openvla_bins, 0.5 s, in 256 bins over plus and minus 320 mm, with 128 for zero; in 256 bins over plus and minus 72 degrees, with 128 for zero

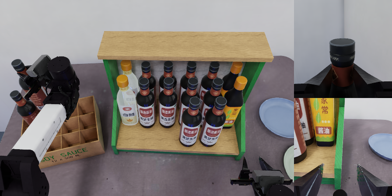R 342 202 749, 5 -62 79, 100 0 -6, 46. L -399 -85 750, -93 -26 26, 37 -76 54, 28. Camera 871, -5 -60 -80

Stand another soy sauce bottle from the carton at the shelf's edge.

128 128 128 128 128 128 134 156 140 113 129 153 162 30
